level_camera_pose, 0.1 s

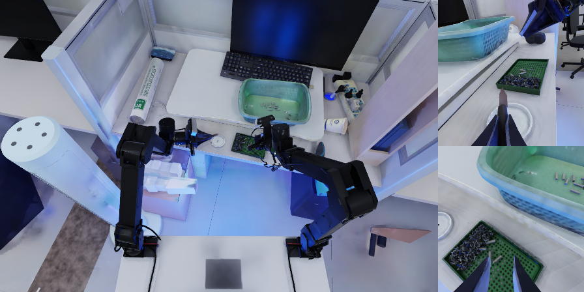R 180 831 545, -30 59 75, 93 1 36, 24. L -26 880 569, 98 10 14, 14 7 -99, 11. Camera 873, 2 86 51, 100 -2 0
R545708386470559575593501536024 L493720392598510514514507401011

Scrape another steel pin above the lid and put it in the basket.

R543714385468561572592501539022 L493720392598510514514507401000
